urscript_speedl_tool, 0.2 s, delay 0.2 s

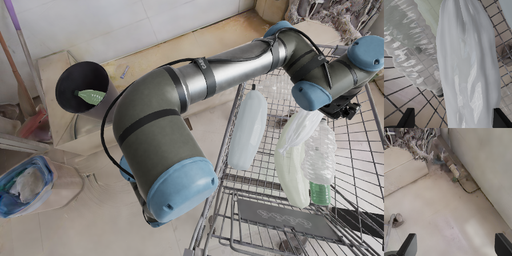R 800 516 201, 11 88 46, 98 -1 -21, 88. L 360 760 260, 11 99 -5, -70 11 70, 88. Camera 1360, -11 96 26, 99 11 0

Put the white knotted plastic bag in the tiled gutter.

speedl(in_tool([0.000, 0.000, 0.000, 0.00, 0.00, 0.00]), a=5) # right
rq_move(0) # right
speedl(in_tool([-0.003, -0.035, -0.008, 0.18, -0.01, -0.03]), a=5) # left
rq_move(0) # left
